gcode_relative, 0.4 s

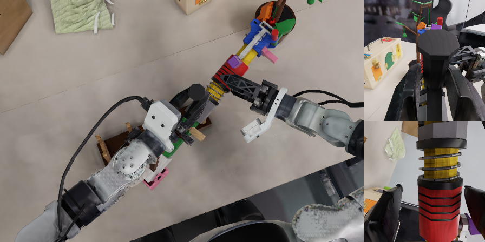R 327 -122 207, 73 67 -11, -13 29 95, 64. L 296 -48 271, 47 -88 -1, -88 -47 1, 22. Camera 66 65 940, 28 -10 -96, -33 -94 0

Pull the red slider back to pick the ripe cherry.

T1 G91 G1 X3.7 Y3.6 Z-0.6
T2 G91 G1 X0.0 Y0.0 Z0.0 A0.0 B0.0 C0.0 S0.0
